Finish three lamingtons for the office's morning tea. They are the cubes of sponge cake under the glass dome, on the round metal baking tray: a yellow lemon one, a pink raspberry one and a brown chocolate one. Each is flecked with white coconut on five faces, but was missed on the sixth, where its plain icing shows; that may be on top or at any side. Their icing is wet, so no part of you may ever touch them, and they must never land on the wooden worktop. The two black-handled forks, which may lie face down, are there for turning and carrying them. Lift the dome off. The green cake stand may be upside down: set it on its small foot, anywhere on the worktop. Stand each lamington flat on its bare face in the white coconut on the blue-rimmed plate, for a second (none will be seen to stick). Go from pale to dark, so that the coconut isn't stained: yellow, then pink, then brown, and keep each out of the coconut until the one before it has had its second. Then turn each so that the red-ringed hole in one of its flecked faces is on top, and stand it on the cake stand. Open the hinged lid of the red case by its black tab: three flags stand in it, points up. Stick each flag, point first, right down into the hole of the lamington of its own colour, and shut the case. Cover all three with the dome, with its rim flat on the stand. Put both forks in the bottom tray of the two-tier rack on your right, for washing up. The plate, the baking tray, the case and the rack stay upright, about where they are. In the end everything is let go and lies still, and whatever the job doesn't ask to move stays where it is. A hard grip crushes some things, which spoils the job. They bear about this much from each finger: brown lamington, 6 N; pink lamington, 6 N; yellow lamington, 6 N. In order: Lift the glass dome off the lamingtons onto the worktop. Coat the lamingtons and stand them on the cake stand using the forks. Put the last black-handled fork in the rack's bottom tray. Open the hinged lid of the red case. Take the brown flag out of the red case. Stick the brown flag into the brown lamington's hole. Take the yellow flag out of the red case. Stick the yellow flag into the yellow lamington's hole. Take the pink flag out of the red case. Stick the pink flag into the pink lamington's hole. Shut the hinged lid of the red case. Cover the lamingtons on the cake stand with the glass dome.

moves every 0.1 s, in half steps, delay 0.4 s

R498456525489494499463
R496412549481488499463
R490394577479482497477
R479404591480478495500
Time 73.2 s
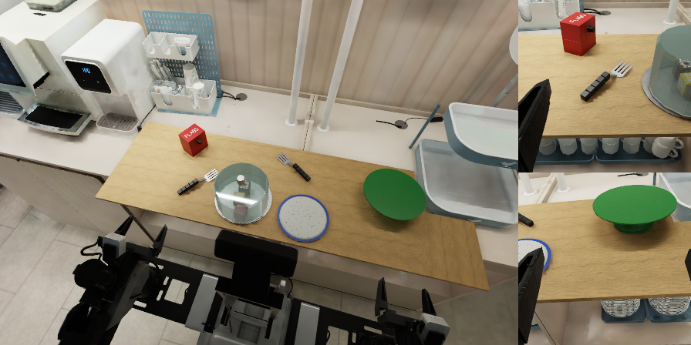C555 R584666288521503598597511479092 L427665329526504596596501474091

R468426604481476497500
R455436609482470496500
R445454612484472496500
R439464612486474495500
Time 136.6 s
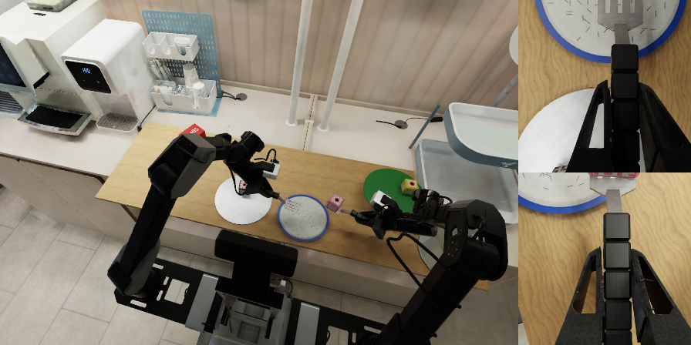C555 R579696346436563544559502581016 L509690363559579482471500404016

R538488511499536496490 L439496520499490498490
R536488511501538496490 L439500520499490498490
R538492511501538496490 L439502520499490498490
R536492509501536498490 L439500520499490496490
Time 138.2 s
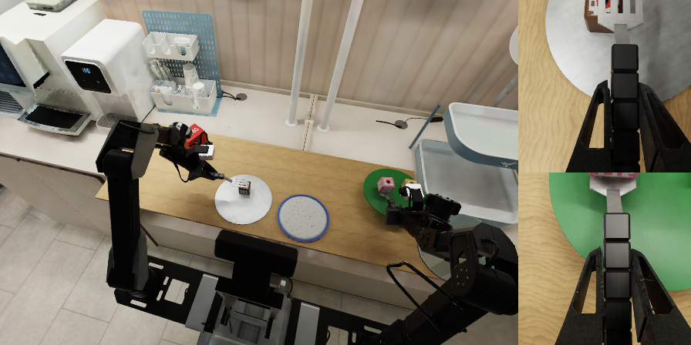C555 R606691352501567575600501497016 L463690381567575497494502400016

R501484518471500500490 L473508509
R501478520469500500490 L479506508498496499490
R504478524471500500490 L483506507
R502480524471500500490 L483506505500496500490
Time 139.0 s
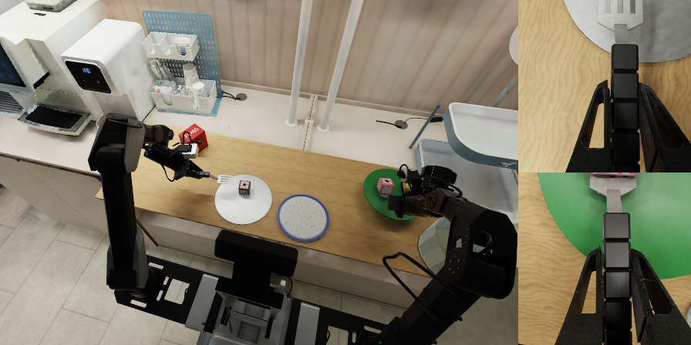C555 R606689354501588547600502495016 L451694385568573500500500400016

R500502469499502498490 L496504501
R499504467504502499490
R503504466
R501504467504500499490
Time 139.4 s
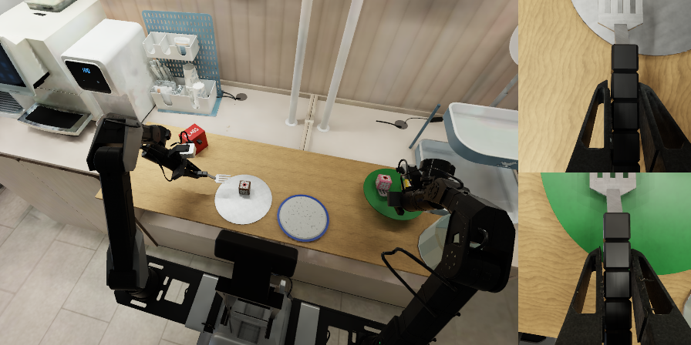C555 R606688354501590543600502495016 L449695385568573501501500400016

R501498473504500499490
R502492477504502499490
R503492487
R503496495
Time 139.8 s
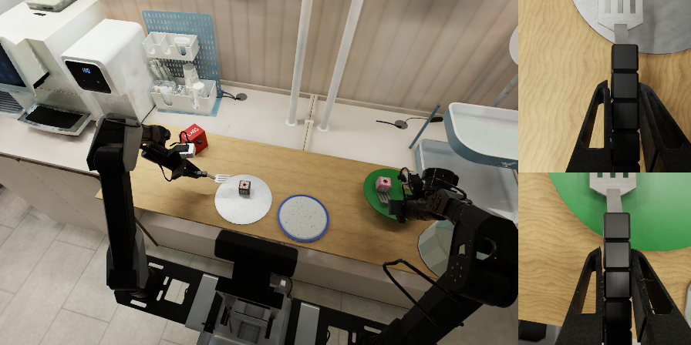C555 R605688348501589545600501495016 L449695386568573501501500400016

hold
R502502501
R504502501
hold
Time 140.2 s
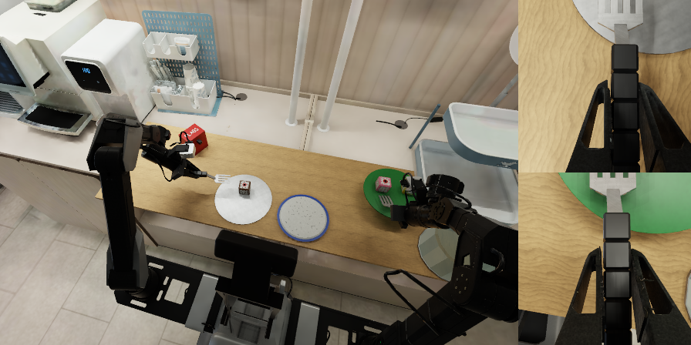C555 R605687344501588547600502495016 L449695386568573501501500400016

hold
hold
hold
R500482494506500498490 L506504498499502504490
R498464486512500499490 L512510499501506510490
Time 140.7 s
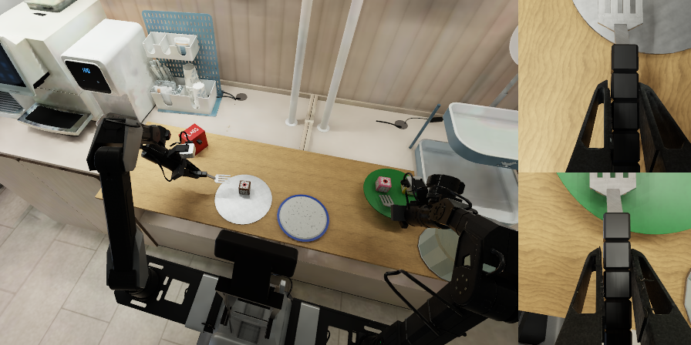C555 R605686344501588548600501495016 L449695386568573501501500400016

R500442484516500498490 L516512500502508514490
R499430488518500497490 L522512498500508515490
R450468513514476498490 L522510498499508513490
R401508539510452499490 L522510498499508513490
R370538549504440501490 L520510499500508515490
R368548548502440501490 L520510499502508514490
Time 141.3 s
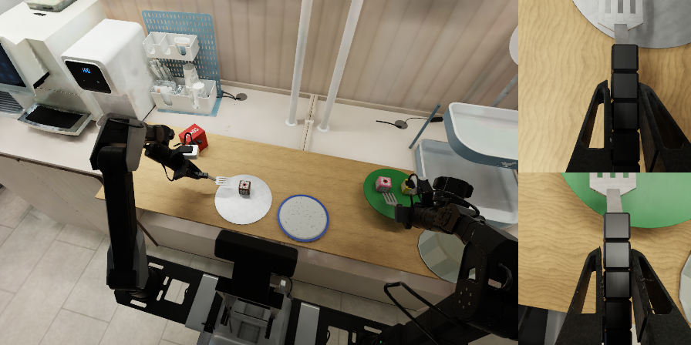C555 R605680342502585553600501495016 L450697386562578499498500400016

R370542549504440501490 L520510499501508512490
R370540549506440498490 L518510499501508512490
R373540551506442498490 L513506501500504508490
R371538551504442501490 L508502500
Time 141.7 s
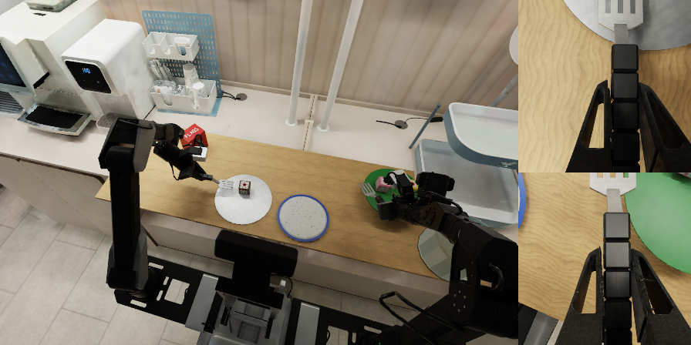C555 R588680349486580558597499525016 L453699385554584496493500400016

R371540551504442501490
R371540551506442500490
R370540549506440498490
R370538549504440499490
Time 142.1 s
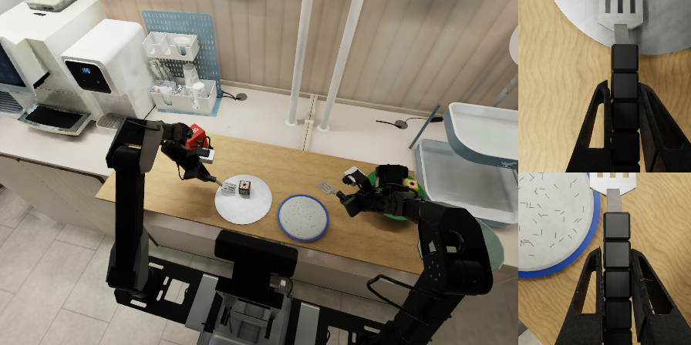C555 R564688358464578551579497562016 L455701385549587494489500401016

R389530542504452501490
R410524536504462501490
R436516525502472499490
R449510520502480501490
